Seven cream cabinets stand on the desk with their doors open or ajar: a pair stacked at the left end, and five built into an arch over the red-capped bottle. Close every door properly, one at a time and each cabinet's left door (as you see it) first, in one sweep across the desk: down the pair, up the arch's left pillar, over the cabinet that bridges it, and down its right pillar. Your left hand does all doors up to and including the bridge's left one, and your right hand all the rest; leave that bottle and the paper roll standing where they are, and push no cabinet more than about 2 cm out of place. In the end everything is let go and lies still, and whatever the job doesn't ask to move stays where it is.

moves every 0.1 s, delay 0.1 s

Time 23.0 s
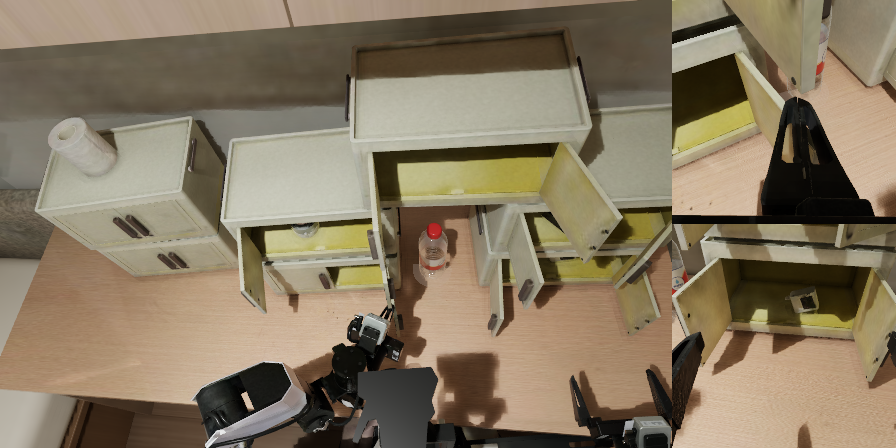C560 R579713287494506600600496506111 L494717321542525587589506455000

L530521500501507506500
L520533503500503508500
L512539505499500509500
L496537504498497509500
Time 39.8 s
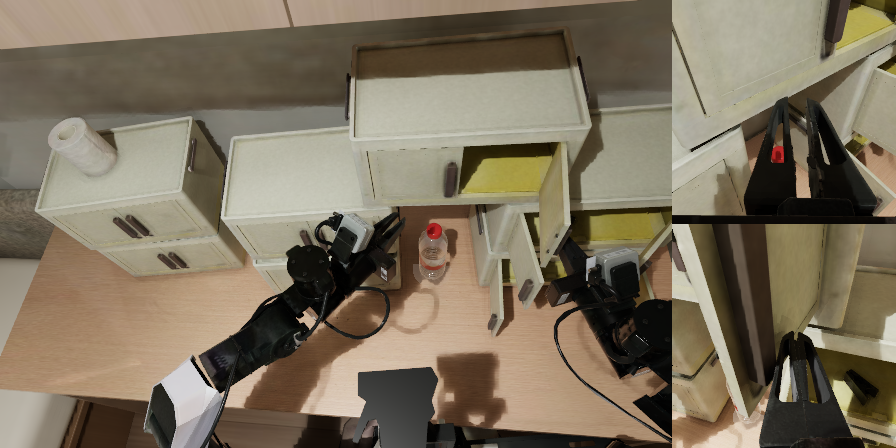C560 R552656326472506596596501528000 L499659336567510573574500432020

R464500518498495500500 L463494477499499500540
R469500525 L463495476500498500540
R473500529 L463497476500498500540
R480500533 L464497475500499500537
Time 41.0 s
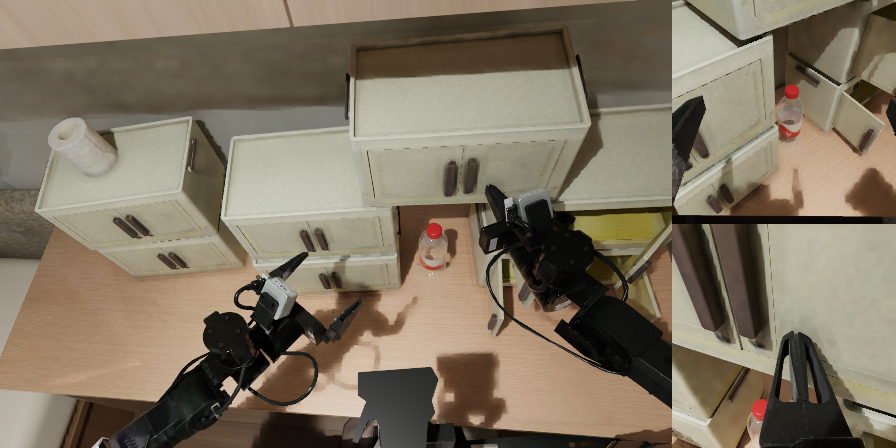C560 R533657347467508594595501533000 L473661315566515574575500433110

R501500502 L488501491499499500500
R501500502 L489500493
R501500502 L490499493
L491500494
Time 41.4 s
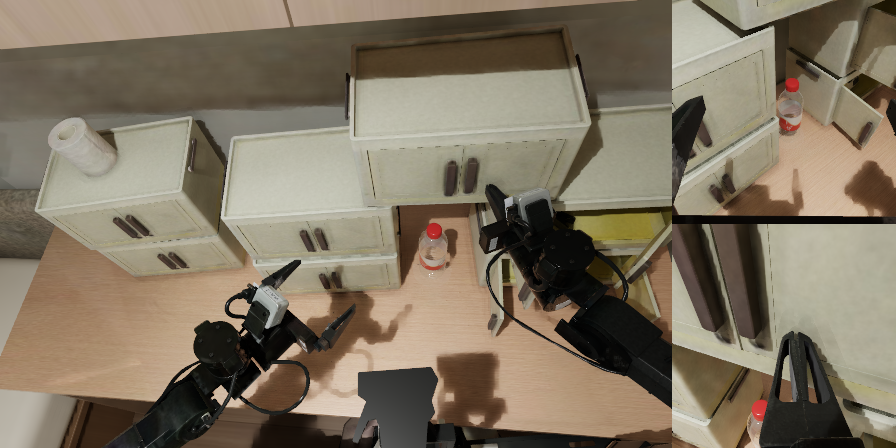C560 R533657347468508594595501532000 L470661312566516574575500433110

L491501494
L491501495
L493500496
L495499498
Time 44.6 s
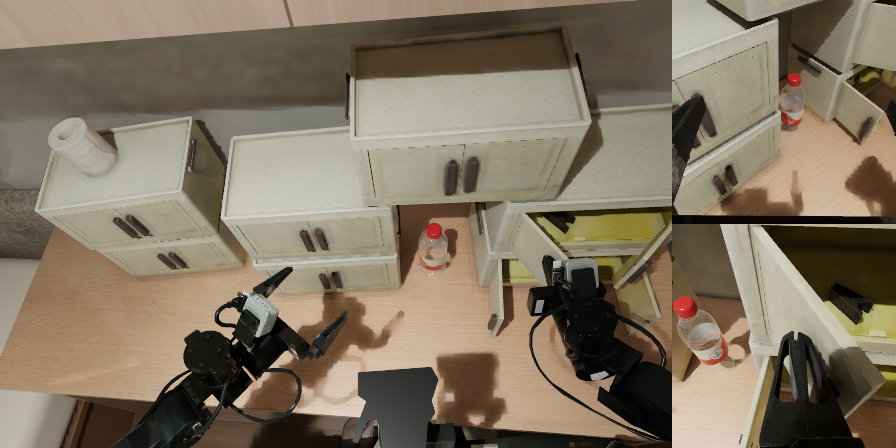C560 R558685329494531595600501506000 L467662310565516574575499434110

R526503528499508498500
R521501532500507499500
R514500528500505500500
R509500523500504500500
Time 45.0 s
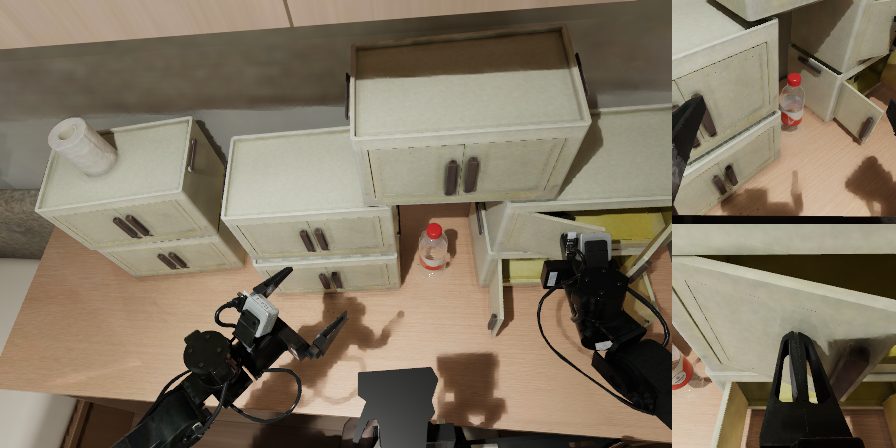C560 R566687339503532595600499497000 L467662310565516574575499434110

R504498514
R502498509
R501498499
R503498493
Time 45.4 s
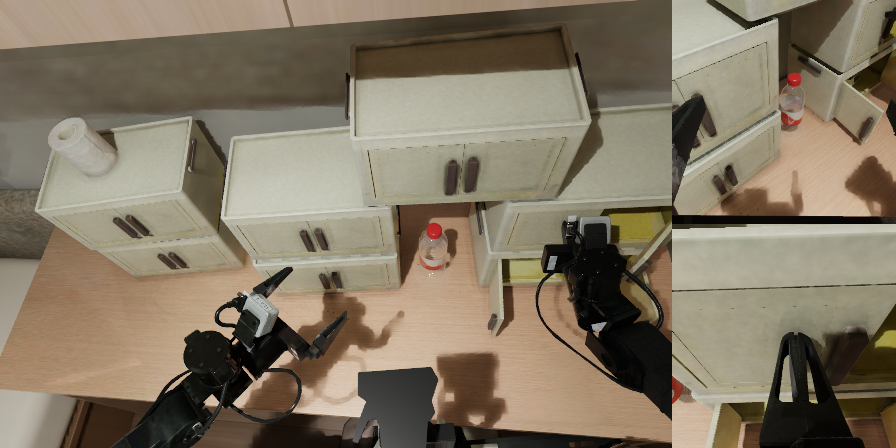C560 R569688345506533594600499494000 L467662310565516574575499434110

R507501481501501500500
R512502470500502500500
R517505465500503500500
R520506465500504500500
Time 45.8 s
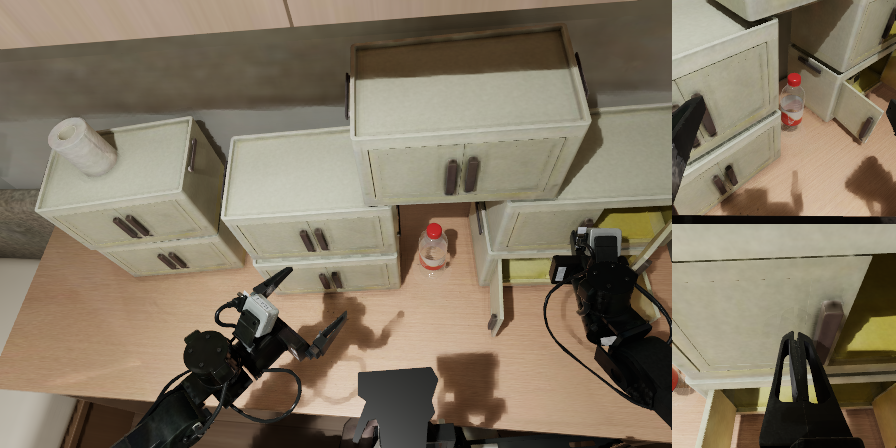C560 R572688339508532594600499492000 L467662310565516574575499434110

R521508466499504500500
R521509467499505500500
R522510467499505500500
R522511468499505500500
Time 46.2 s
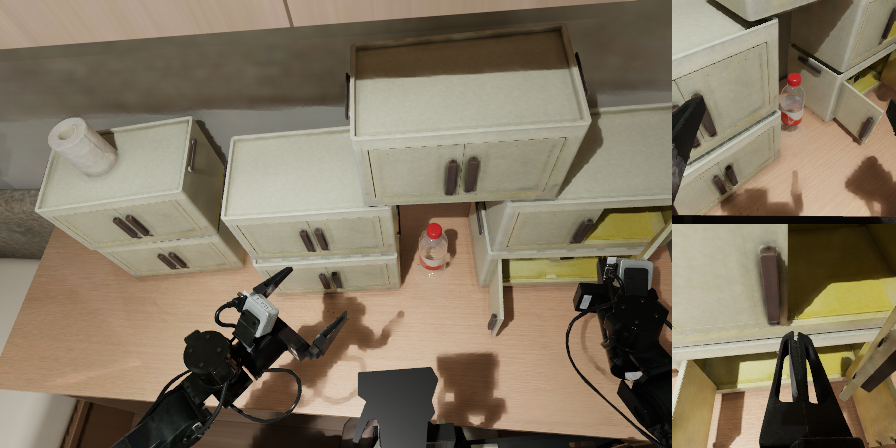C560 R581691327514533593599499486000 L467662310565516574575499434110

R526511473499508499500
R529512477499510498500
R531513489498511498500
R532513498498512498500
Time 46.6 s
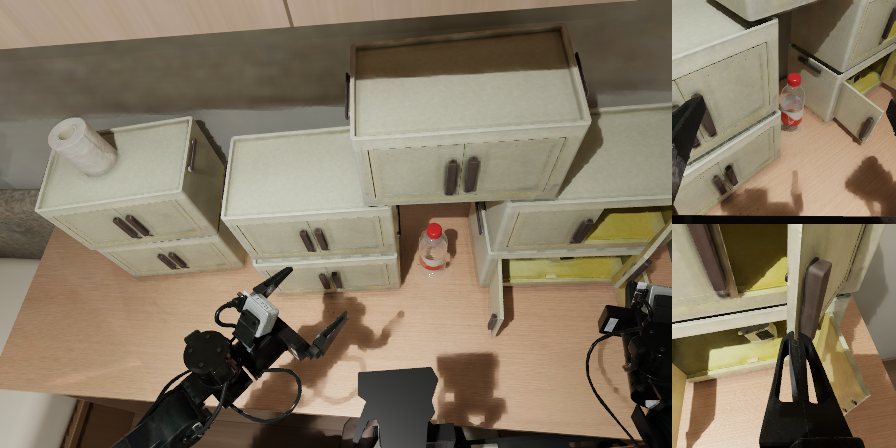C560 R591694319524534591597499475000 L467662310565516574575499434110

R524510512498509498500
R516509521497505499500
R501507530498500500500
R491505533499498501500
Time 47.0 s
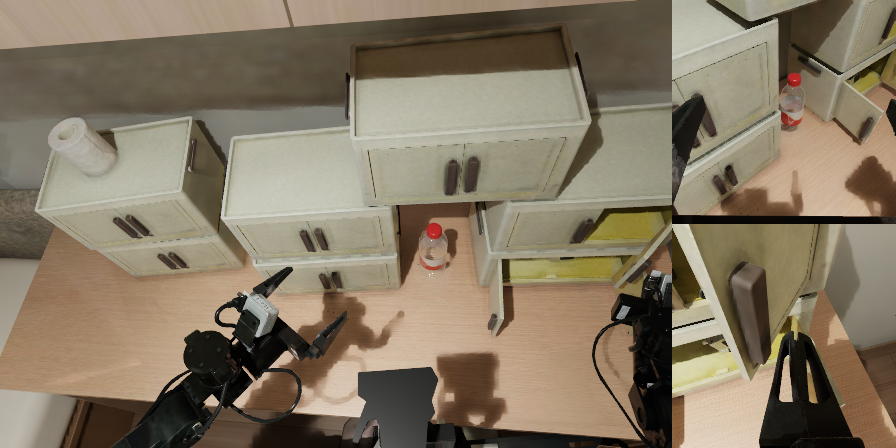C560 R599698324534536587593496465000 L467662310565516574575499434110

R484502533500496501500
R488501521500496501500
R491501518500497501500
R492500517
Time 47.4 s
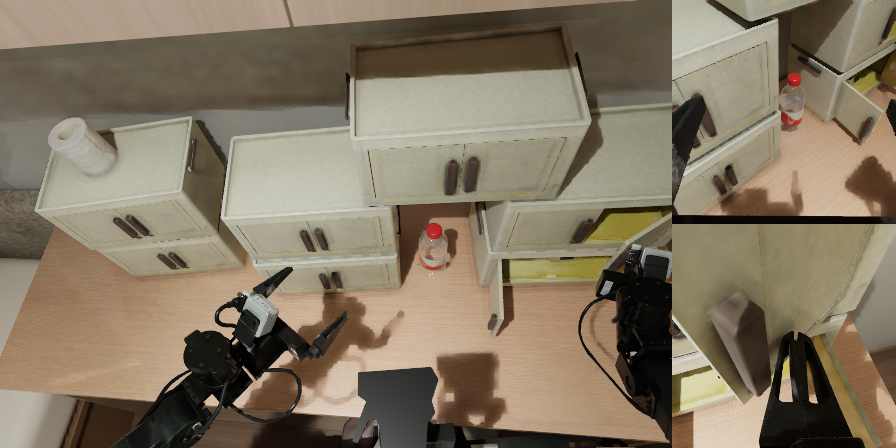C560 R596700334532537587594496467000 L467662310565516574575499434110

R492501518
R493502515
R494500510501498500500
R495499508
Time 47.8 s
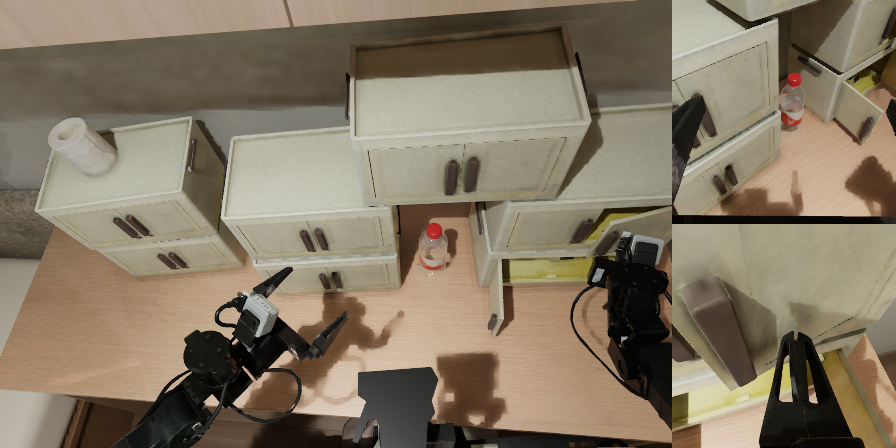C560 R594701340531537588595497468000 L467662310565516574575499434110

R496499508
R497499508
R497499508
R496499508
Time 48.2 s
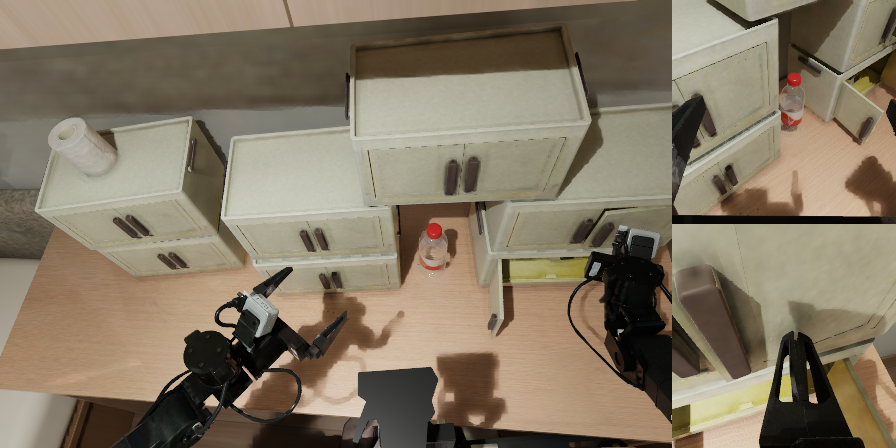C560 R594701343531537588595497468000 L467662310565516574575499434110

R497499507
R497499503
R497498501
R497498501
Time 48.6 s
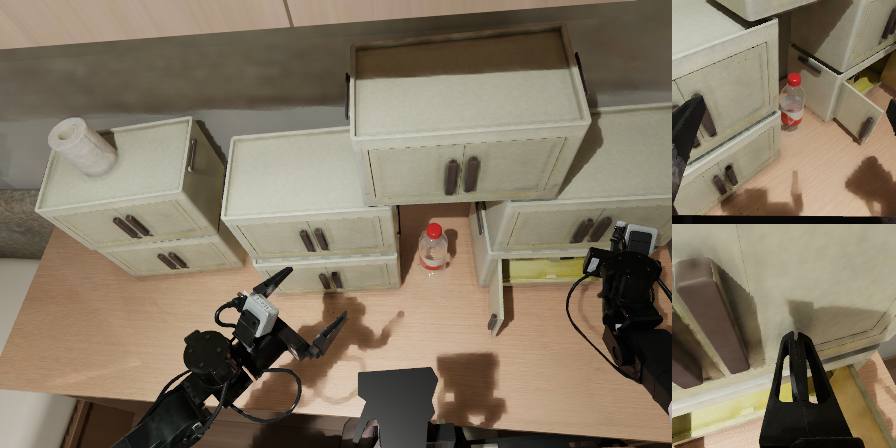C560 R594701344531537588595497468000 L467662310565516574575499434110

R497498501
R497498501
R497498501
R497498501
R498499501
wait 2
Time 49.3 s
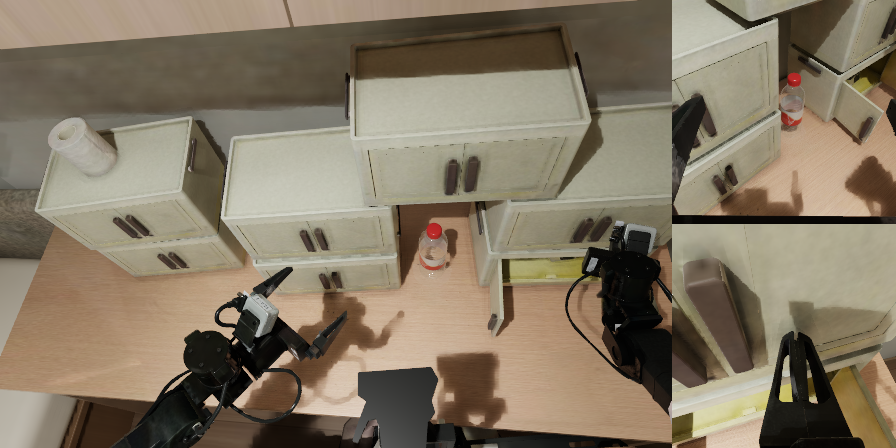C560 R593701345530537588595497469000 L467662310565516574575499434110

hold
R498500496
R496502492
R488507484499498500500
R482513476498497500500
R474516478497496501500
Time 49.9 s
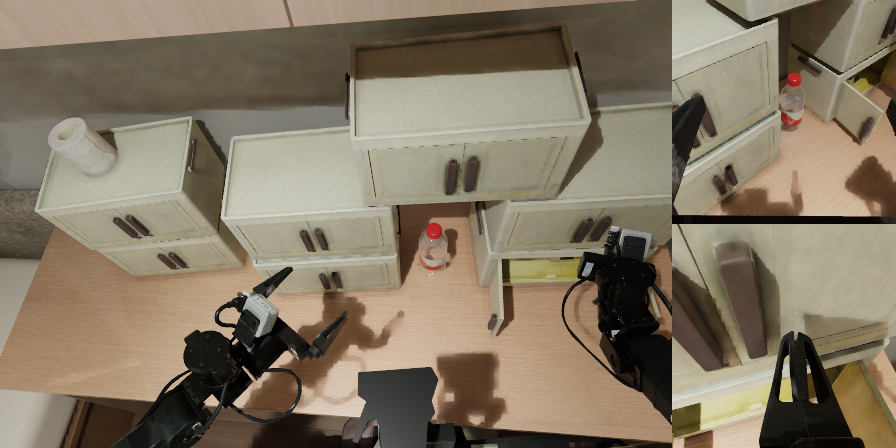C560 R589701342528536589596498471000 L467662310565516574575499434110

R469517484497495501500
R465517491497494501500
R464517493497494501500
R465517494498494501500
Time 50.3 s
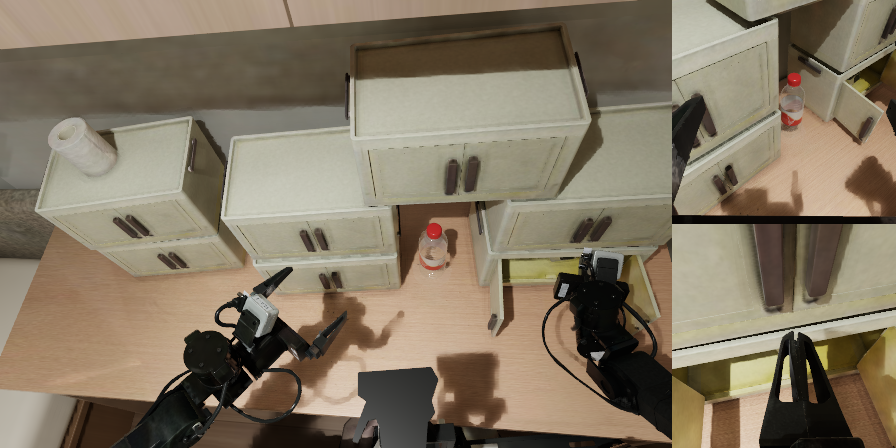C560 R577705336521537590597500478000 L467662310565516574575499434110

R465517494498494500500
R465517494497494500500
R465517495497494500500
R466516494497495499500
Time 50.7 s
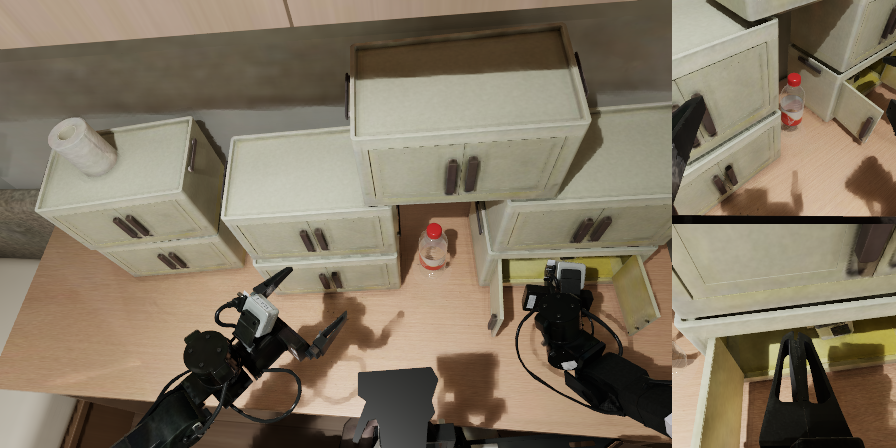C560 R563710335512539591599502486000 L467662310565516574575499434110

R466517493498495499500
R466516493498495499500
R467518492498495499500
R467519491498495499500
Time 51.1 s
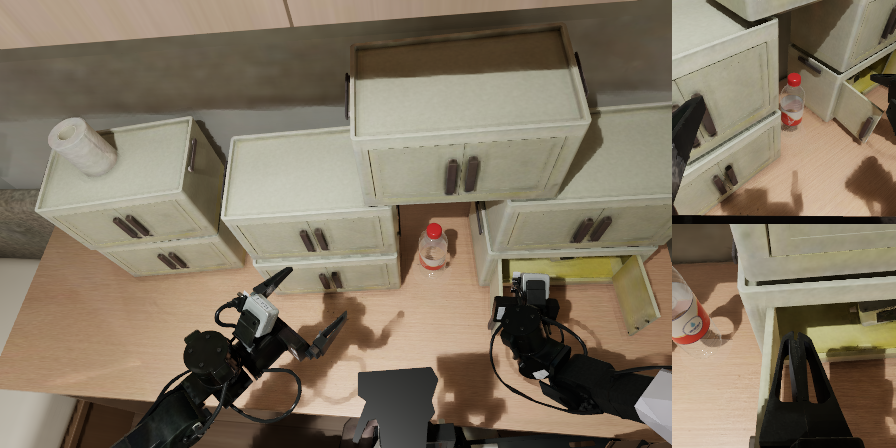C560 R551714332506540592600503492000 L467662310565516574575499434110

R468518491498495499500
R473523488497496499500
R477526487497497499500
R487529486496497498500
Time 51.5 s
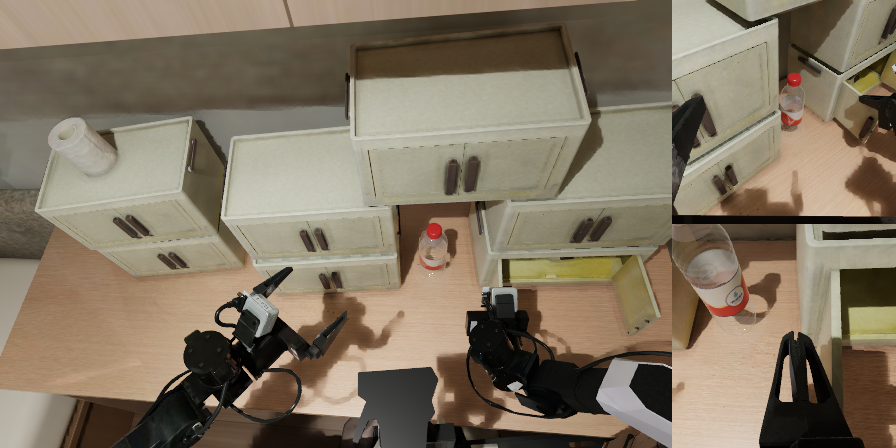C560 R536721328499542591600505499000 L467662310565516574575499434110

R496531485495498497500
R514524490496501497500
R526518494496502496500
R538511500497504497500
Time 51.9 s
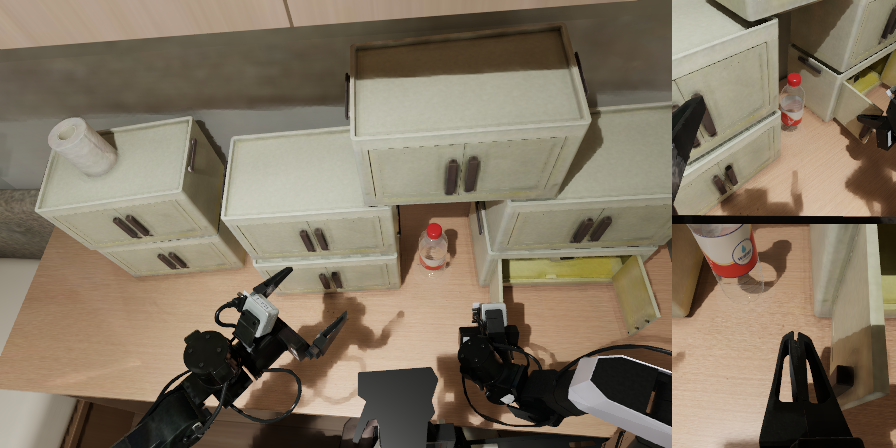C560 R535731324497546589600503502000 L467662310565516574575499434110

R543505504498505498500
R545503505498506498500
R544502508498506498500
R543502512499506498500
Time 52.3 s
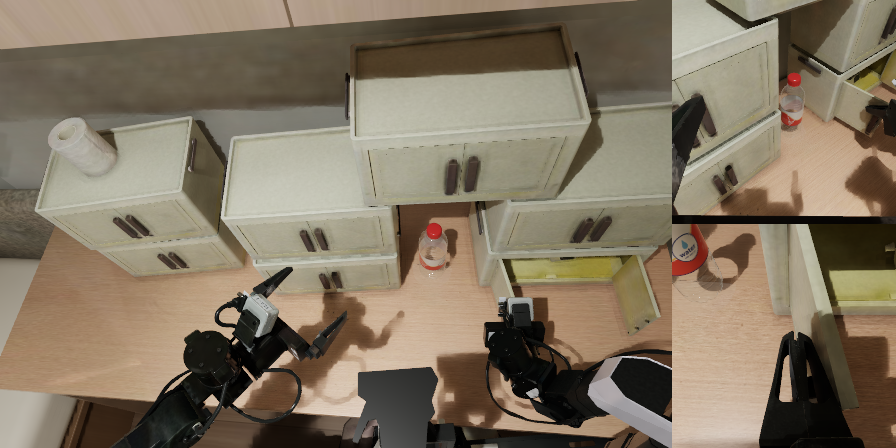C560 R548733326500549587600502499000 L467662310565516574575499434110

R541501518499506498500
R538502522499506498500
R532500527500505499500
R526499531501504500500
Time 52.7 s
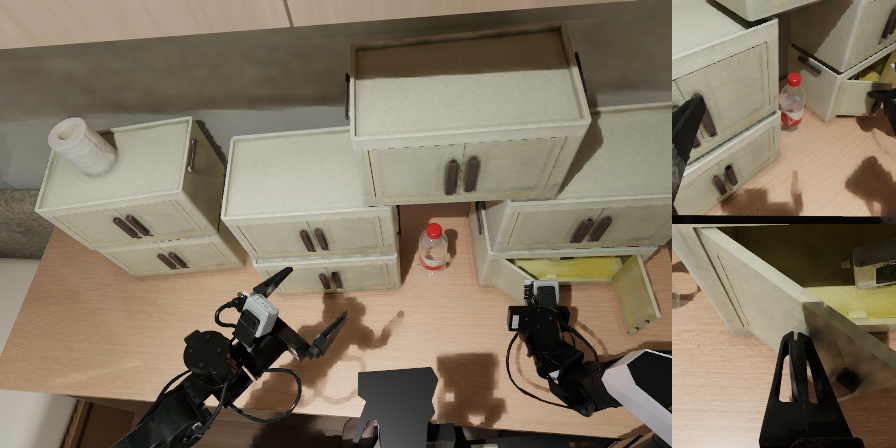C560 R560733334504549587600501495000 L467662310565516574575499434110

R520500528501503500500
R516501523501503500500
R511502514
R508502509
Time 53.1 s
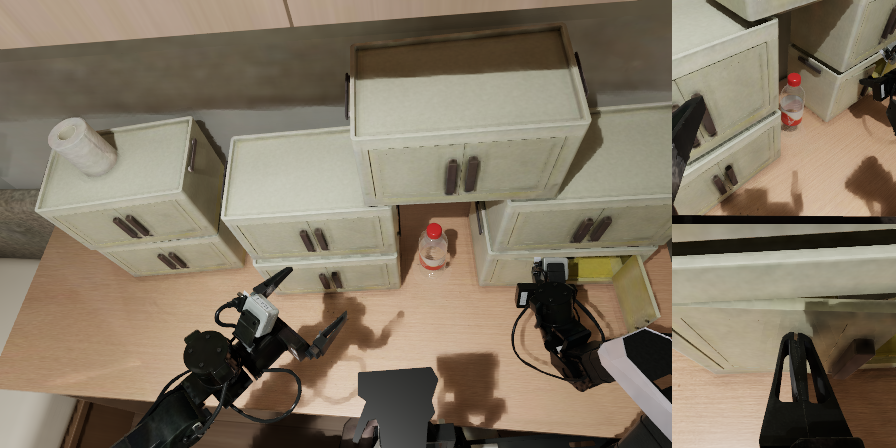C560 R565732344504548588600502494000 L467662310565516574575499434110

R508500500
R510498494
R518495483498502499500
R524493473498502499500
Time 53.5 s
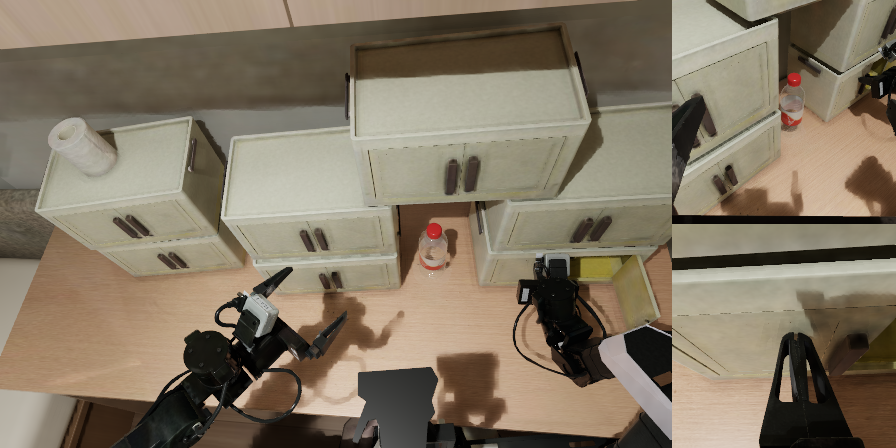C560 R566732345504548588600502494000 L467662310565516574575499434110

R530496468497503500500
R533499469496503500500
R535500470496504499500
R535501471497505499500
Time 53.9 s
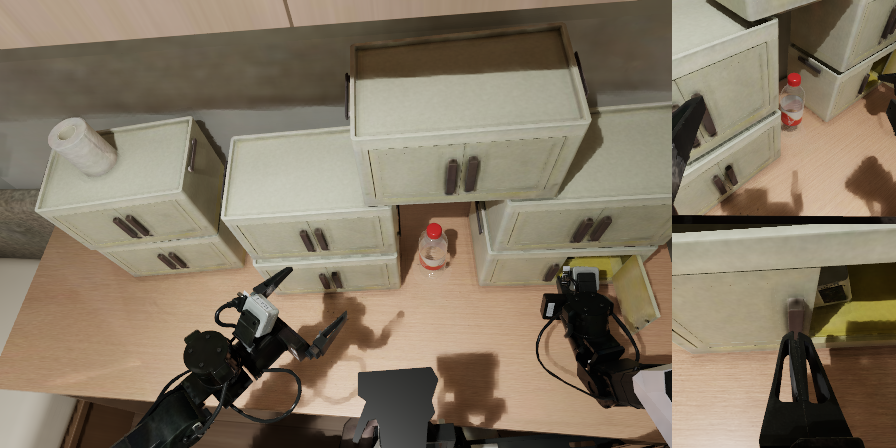C560 R576729335504550587600503494000 L467662310565516574575499434110

R535503470496506499500
R536504470495506499500
R535504470496507499500
R535504470496508499500
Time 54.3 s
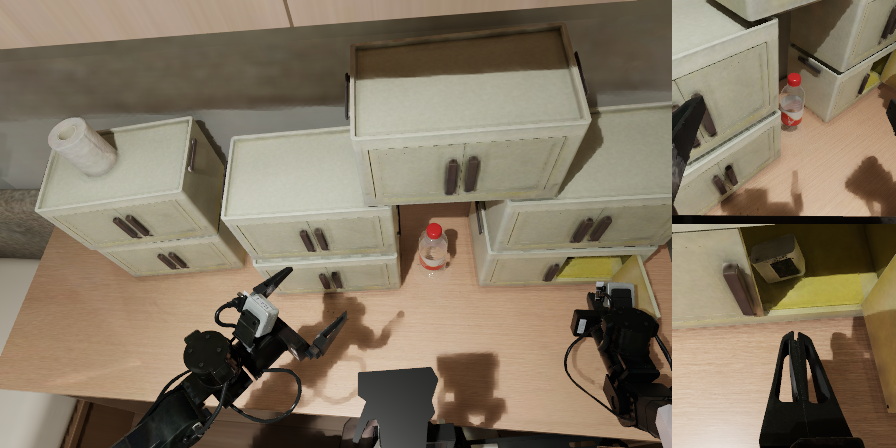C560 R588729326507553585600502490000 L467662310565516574575499434110

R534506469496508499500
R534506469496509499500
R534508469496510499500
R534508469496510499500
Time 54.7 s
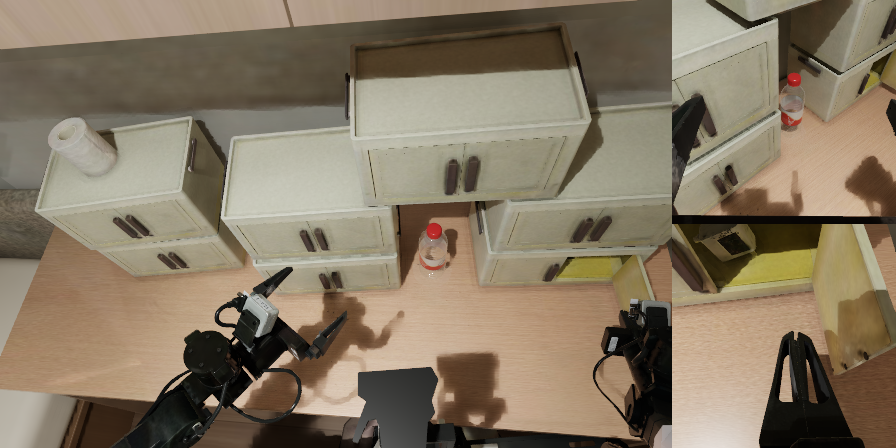C560 R600729317514555582599499484000 L467662310565516574575499434110

R535507477497509499500
R537506485498509500500
R535506500499506501500
R533504511500503502500
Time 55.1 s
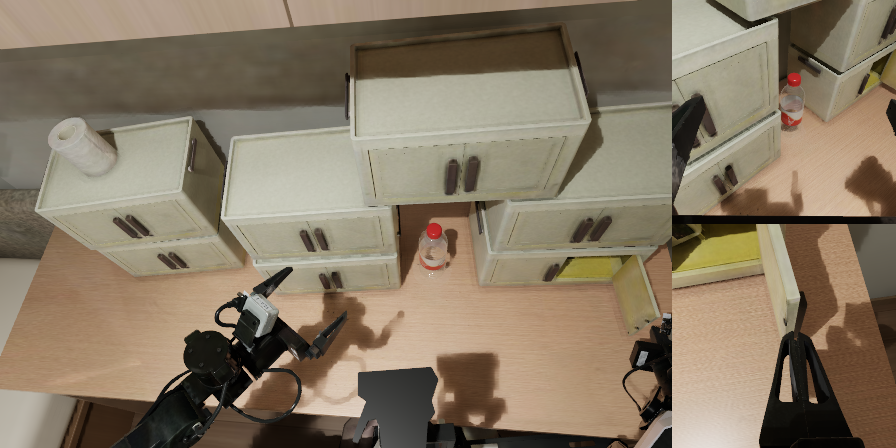C560 R612731311521557580597497477000 L467662310565516574575499434110

R519504518500499502500
R508505520500498502500
R486505519501495503500
R472505517501494504500
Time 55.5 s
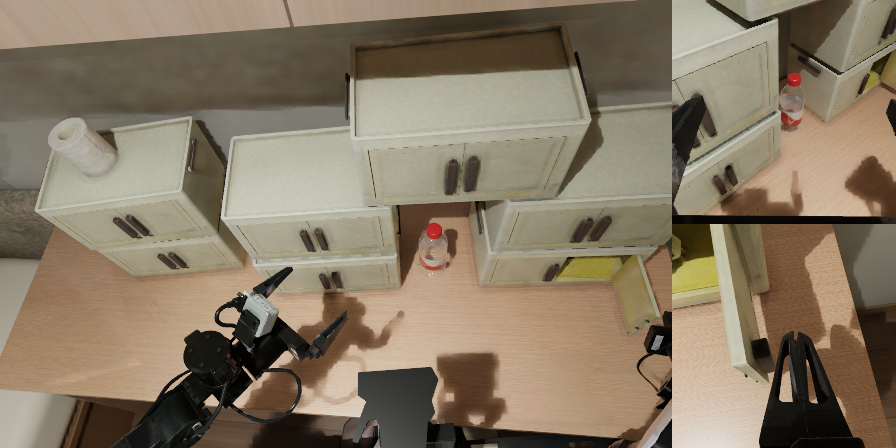C560 R618732318517556581598500479000 L467662310565516574575499434110

R466506514500493504500
R465506514500492504500
R466504515501493504500
R466504516501493504500
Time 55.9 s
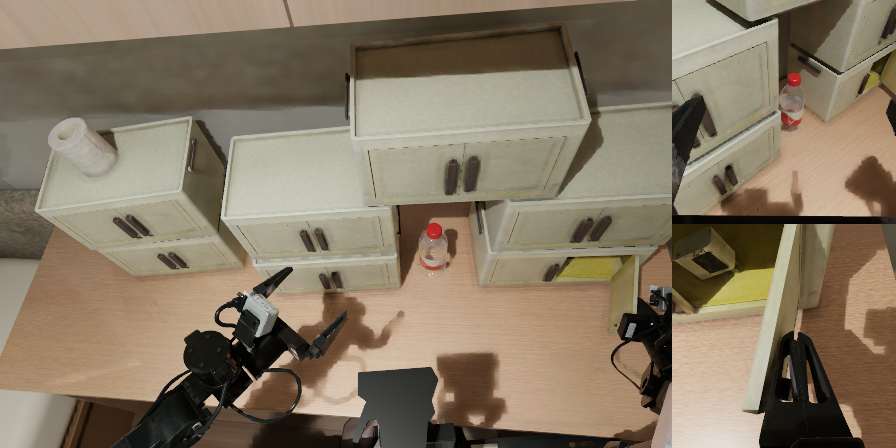C560 R606732326507554584599505489000 L467662310565516574575499434110

R469505520501493504500
R475505523501493503500
R485505515500496502500
R492503515500498502500
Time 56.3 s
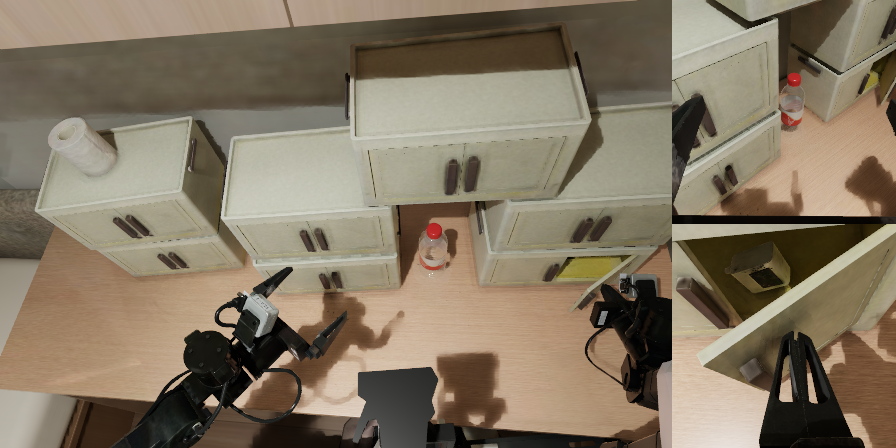C560 R594733333496552586599510498000 L467662310565516574575499434110

R495502516501499502500
R496501517
R497503512500500501500
R499502508
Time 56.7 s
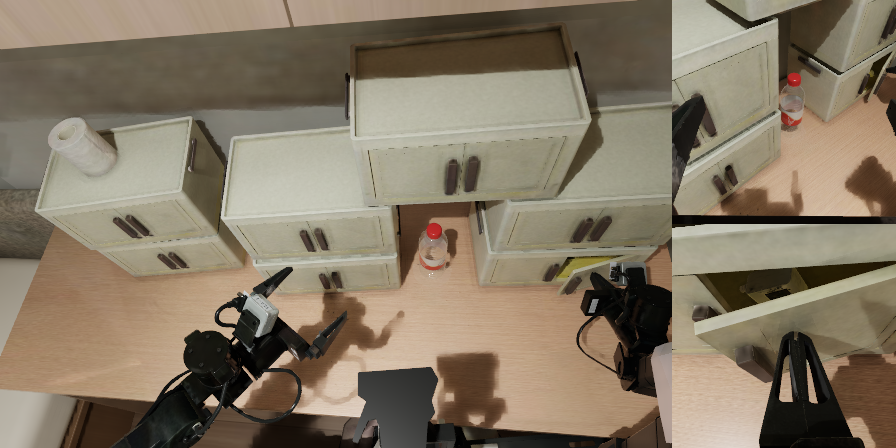C560 R591733339493549587599512501000 L467662310565516574575499434110

R500502507500500500500
R501502507
R501502507500500501500
R501502506
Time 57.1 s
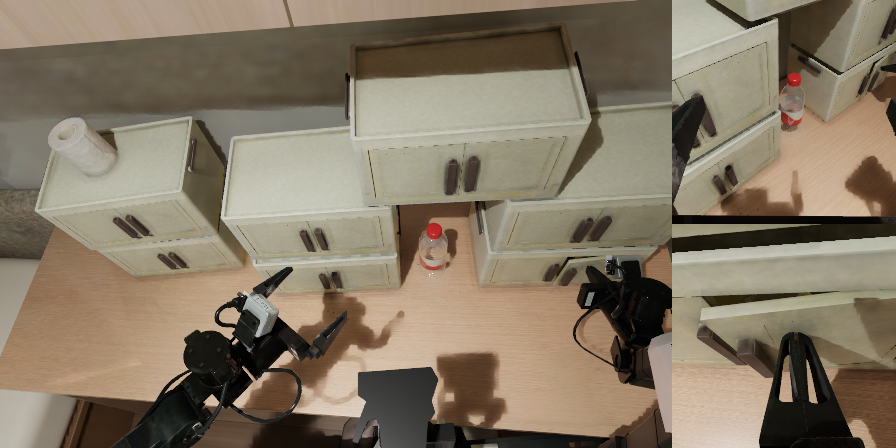C560 R590732343491548587599513503000 L467662310565516574575499434110

R501502506
R501502504
R502502502
R502502501
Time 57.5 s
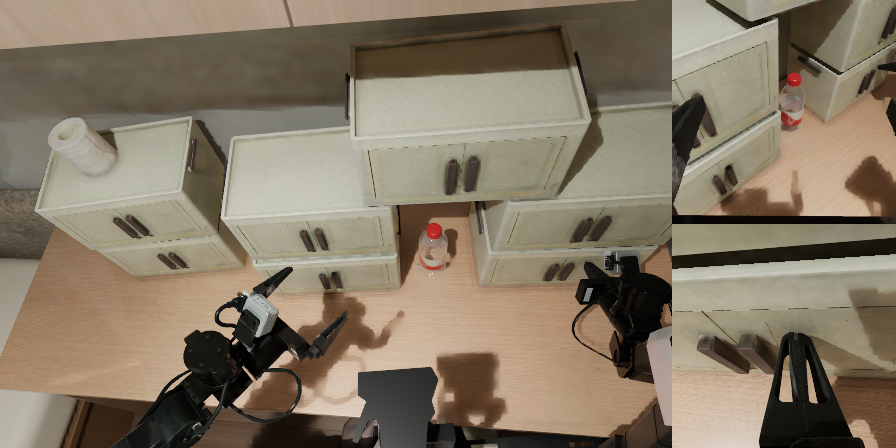C560 R590733345490548587599514503000 L467662310565516574575499434110

R502501501
R502501500
R502501500
R502501500
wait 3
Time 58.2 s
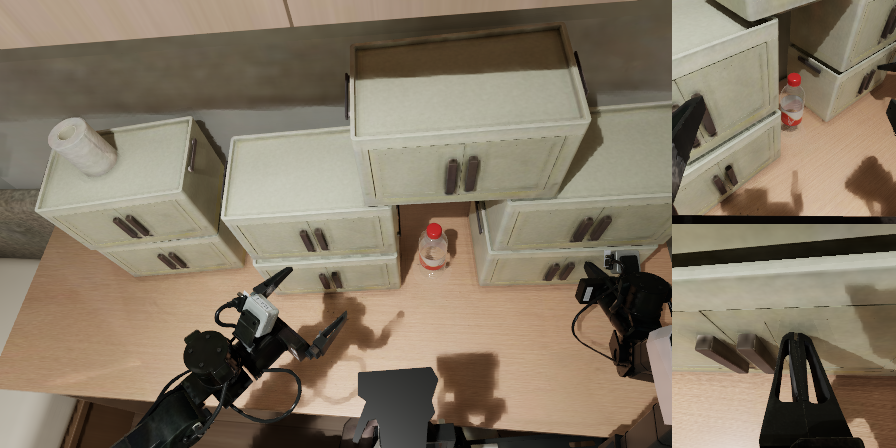C560 R590733345491549587599514503000 L467662310565516574575499434110

hold
R501498496
R501495492
R500490481501501499500
R500485470502501498500
R499485463501501498540
R499486461501502499540
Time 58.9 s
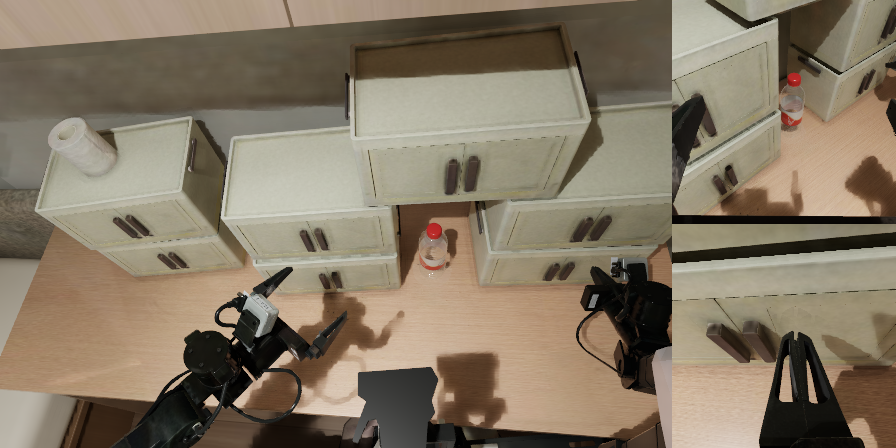C560 R591728339494547588599512501006 L467662310565516574575499434110

R498492475500501499540
R498494477500501499540
R498496476500501500540
R497493475502501499540
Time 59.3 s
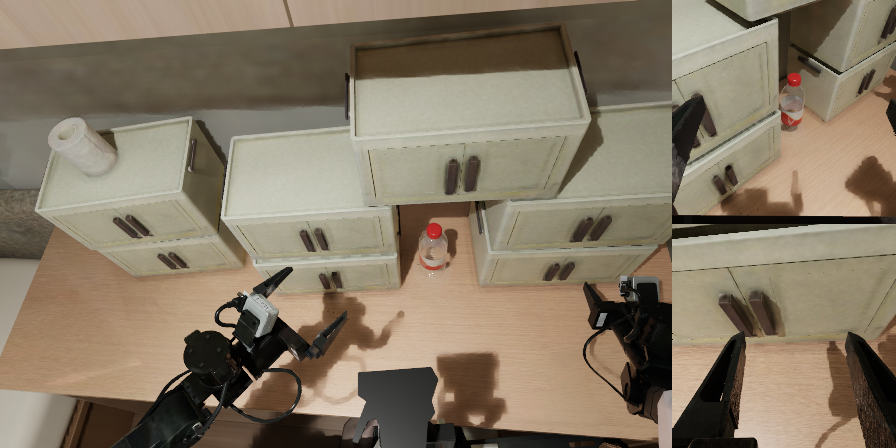C560 R591724329496546589599510499067 L467662310565516574575499434110

R498497484501500499535
R497500486500500500521
R497500485499500500508
R497500484
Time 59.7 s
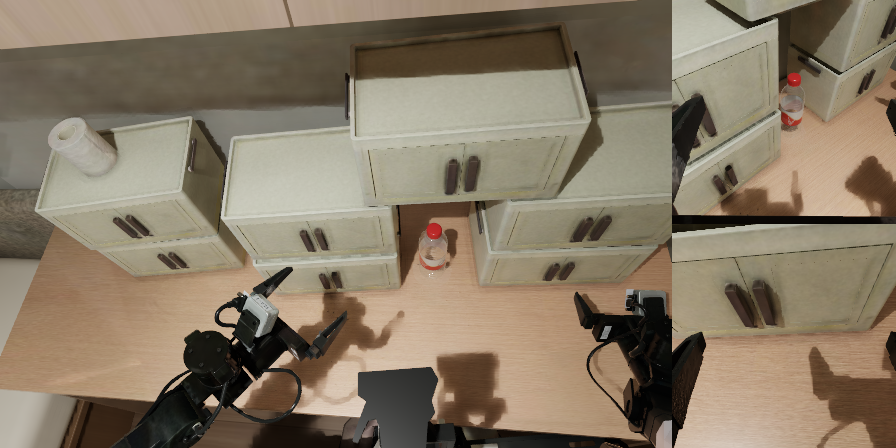C560 R591722324498544590600509498110 L467662310565516574575499434110

R497499488501500500500
R498500489
R497501489
R498501489500501500500
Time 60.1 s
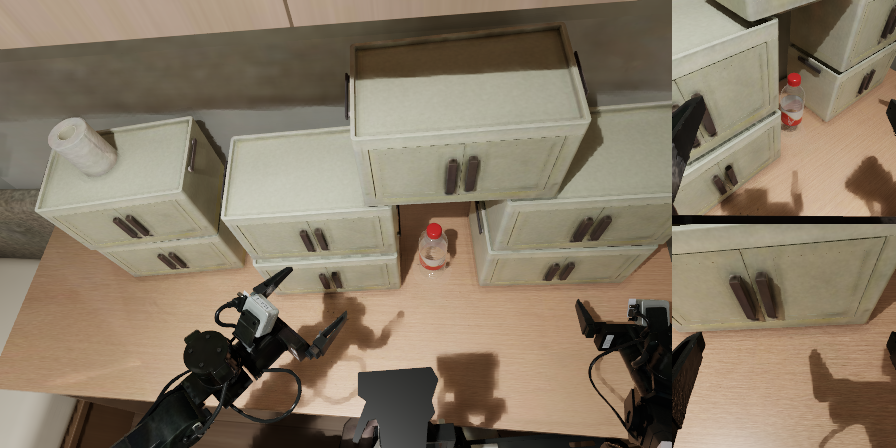C560 R591720320499543590600509498110 L467662310565516574575499434110

R497501489
R498502492
R499503495
R499503497
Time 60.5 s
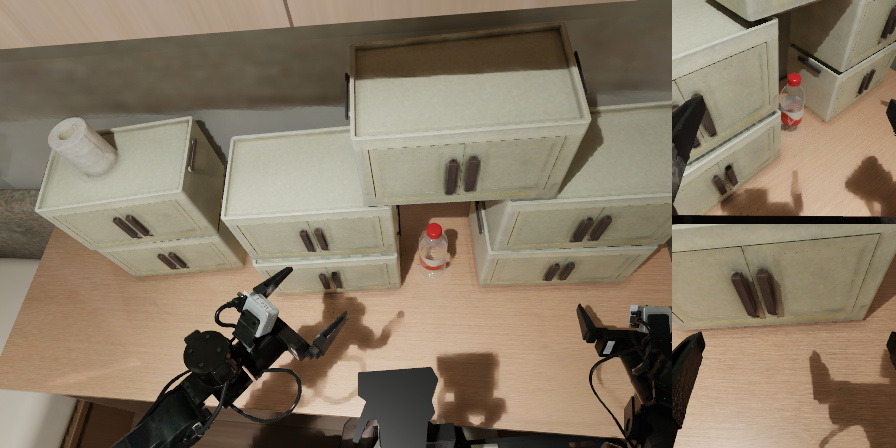C560 R591719318500542591600508496110 L467662310565516574575499434110

R498504497
R498503497
R498503497
R498503498
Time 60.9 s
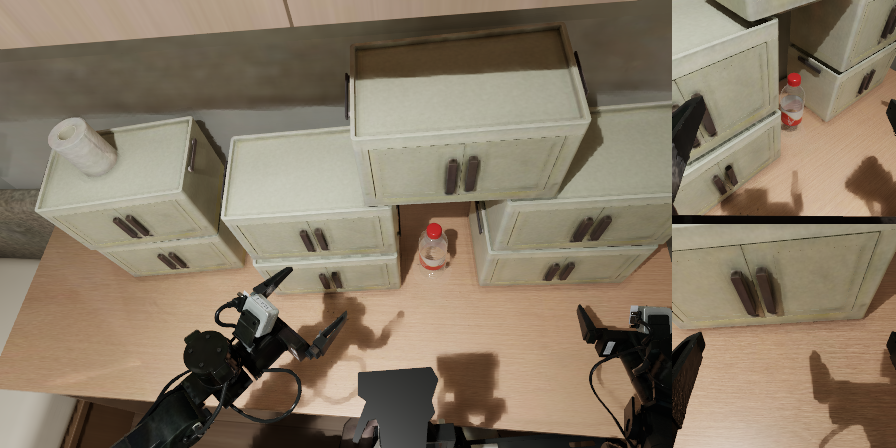C560 R591720317500542591600508497110 L467662310565516574575499434110

R499502498
hold
hold
hold
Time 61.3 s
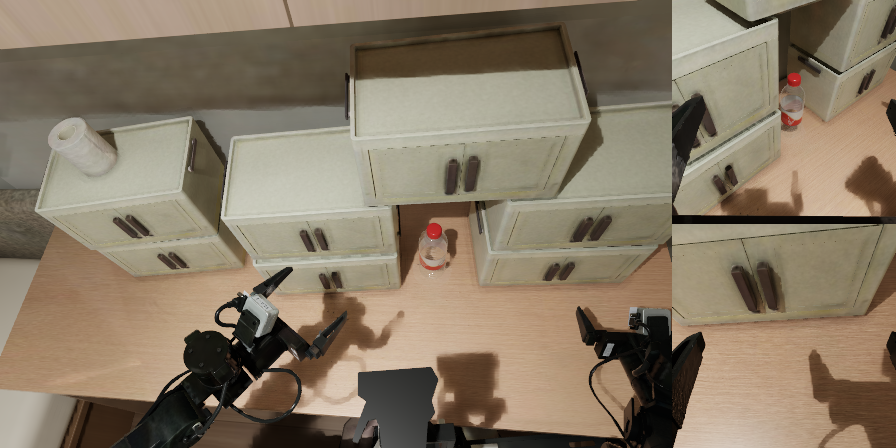C560 R590720317499543590600509497110 L467662310565516574575499434110

hold
hold
hold
hold
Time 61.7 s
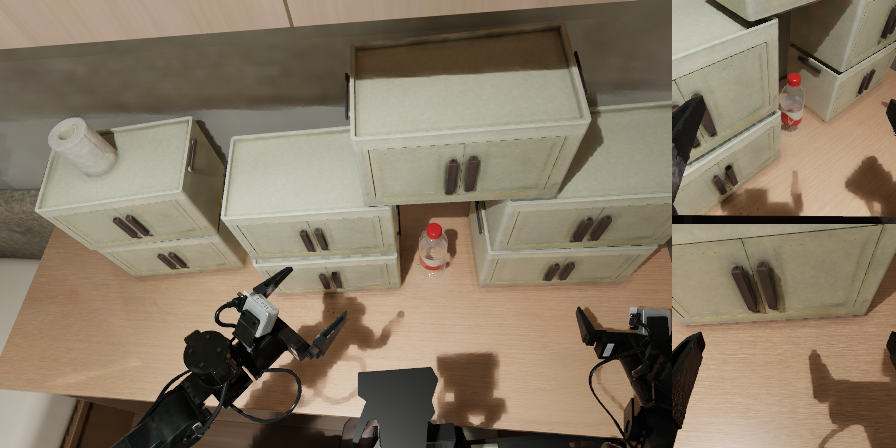C560 R590721317499543590600509497110 L467662310565516574575499434110

hold
hold
hold
hold
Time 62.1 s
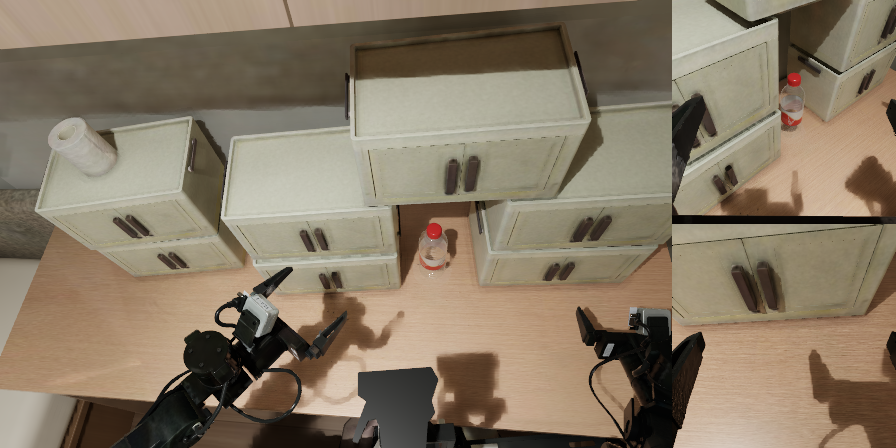C560 R590721317499543590600509497110 L467662310565516574575499434110

hold
hold
hold
hold
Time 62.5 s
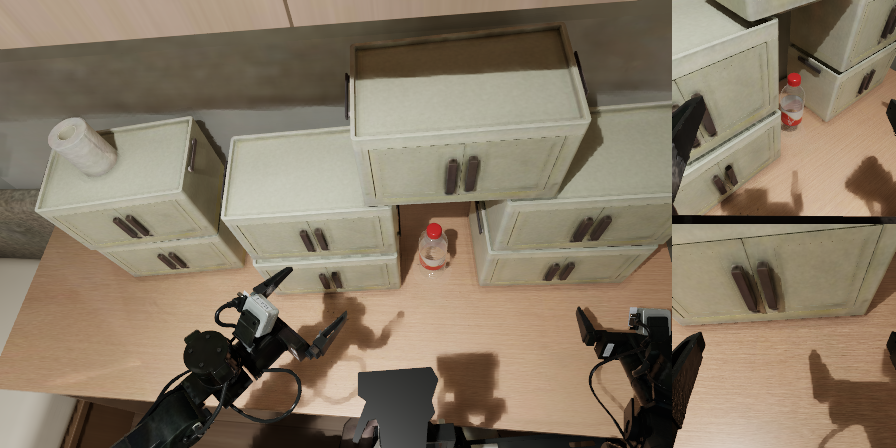C560 R590721317499543590600509497110 L467662310565516574575499434110

done
